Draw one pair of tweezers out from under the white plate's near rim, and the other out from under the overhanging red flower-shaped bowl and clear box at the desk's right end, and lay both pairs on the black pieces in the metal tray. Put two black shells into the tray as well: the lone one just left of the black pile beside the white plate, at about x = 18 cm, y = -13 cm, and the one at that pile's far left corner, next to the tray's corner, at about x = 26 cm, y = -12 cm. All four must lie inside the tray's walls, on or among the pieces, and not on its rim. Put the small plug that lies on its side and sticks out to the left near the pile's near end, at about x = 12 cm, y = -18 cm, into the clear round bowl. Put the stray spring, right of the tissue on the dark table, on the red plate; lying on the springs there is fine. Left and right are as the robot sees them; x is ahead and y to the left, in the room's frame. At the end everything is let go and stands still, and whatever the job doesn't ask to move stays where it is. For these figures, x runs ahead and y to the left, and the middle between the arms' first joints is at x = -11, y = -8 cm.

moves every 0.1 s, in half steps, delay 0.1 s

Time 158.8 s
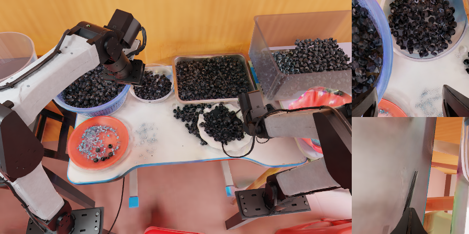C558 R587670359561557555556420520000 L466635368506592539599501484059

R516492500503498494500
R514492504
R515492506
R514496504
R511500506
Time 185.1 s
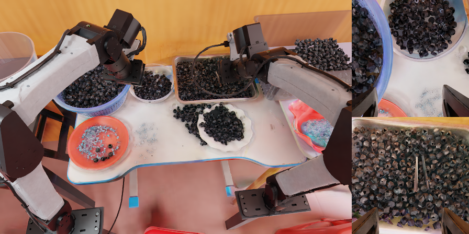C558 R543640383488577563598500520060 L466635368506592539599501484059

hold
hold
hold
hold
hold
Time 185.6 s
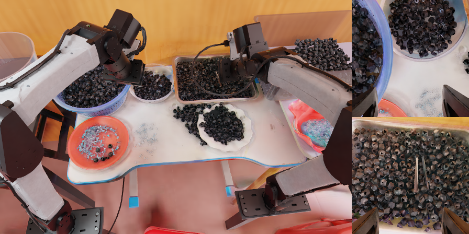C558 R543640383487577563598500520060 L466635368506592539599501484059

hold
hold
hold
hold
hold
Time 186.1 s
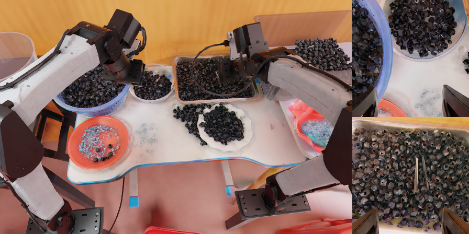C558 R543640383487577563598500520060 L466635368506592539599501484059

done
